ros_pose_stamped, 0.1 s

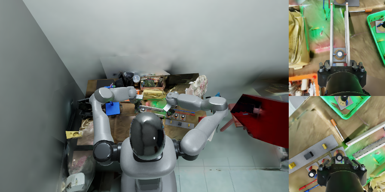R 425 -221 50, 1 0 -100, 71 70 1, 28. L 502 30 26, -7 -26 -96, -96 26 0, 65. Camera -193 9 1502, 49 -1 -87, -6 -100 -2
right_pose: {position: {x: 0.4251, y: -0.2205, z: 0.0500}, orientation: {x: 0.386, y: 0.923, z: 0.001, w: 0.006}}
right_gripper: {position: 0.0278}
left_pose: {position: {x: 0.5021, y: 0.0301, z: 0.0260}, orientation: {x: 0.601, y: -0.788, z: 0.082, w: 0.106}}
left_gripper: {position: 0.0650}

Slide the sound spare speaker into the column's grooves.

right_pose: {position: {x: 0.4275, y: -0.2169, z: 0.0462}, orientation: {x: 0.386, y: 0.922, z: 0.001, w: 0.005}}
right_gripper: {position: 0.0000}
left_pose: {position: {x: 0.5021, y: 0.0300, z: 0.0262}, orientation: {x: 0.600, y: -0.788, z: 0.081, w: 0.106}}
left_gripper: {position: 0.0239}
